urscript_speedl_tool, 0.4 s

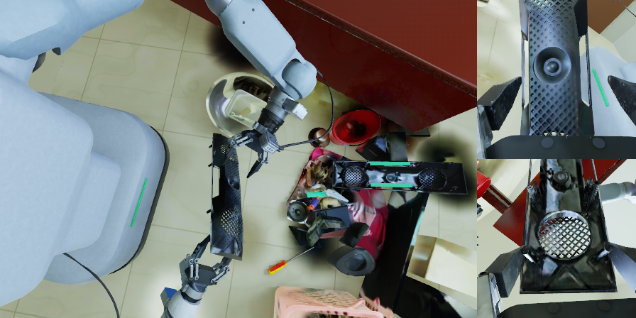R -44 640 -90, 51 -12 85, -69 -65 32, 86. L -10 664 95, -55 31 -77, -75 -59 30, 92. Camera 1002, 0 98 19, 100 0 0

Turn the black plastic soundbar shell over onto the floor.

speedl(in_tool([-0.008, 0.009, 0.002, -0.05, 0.01, -0.10]), a=5) # right
rq_move(79) # right
speedl(in_tool([-0.007, -0.005, 0.010, 0.00, 0.00, 0.00]), a=5) # left
rq_move(24) # left
